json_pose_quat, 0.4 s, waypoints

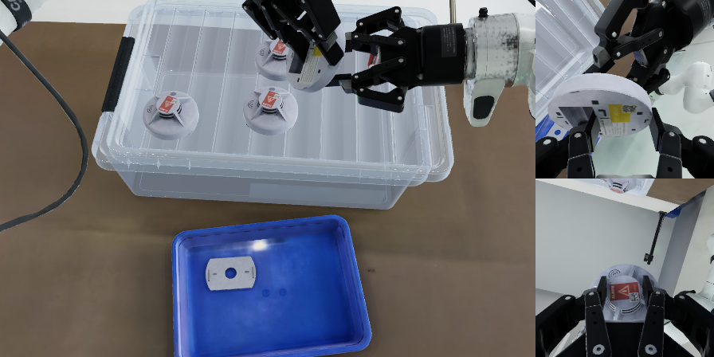R 467 -33 408, 3 98 -20, -97 -2 -23, 45. L 445 -16 445, -23 -59 -77, -57 -56 60, 54. Camera 1 13 910, 50 4 -87, 7 -100 -1
{"right": {"position": [0.467, -0.033, 0.408], "rotation": [0.502, -0.603, 0.488, 0.382], "gripper": 0.045}, "left": {"position": [0.445, -0.016, 0.445], "rotation": [0.336, 0.884, -0.325, -0.008], "gripper": 0.054}}

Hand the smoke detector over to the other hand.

{"right": {"position": [0.466, -0.032, 0.409], "rotation": [0.500, -0.606, 0.486, 0.383], "gripper": 0.005}, "left": {"position": [0.448, -0.015, 0.441], "rotation": [0.337, 0.884, -0.323, -0.012], "gripper": 0.066}}
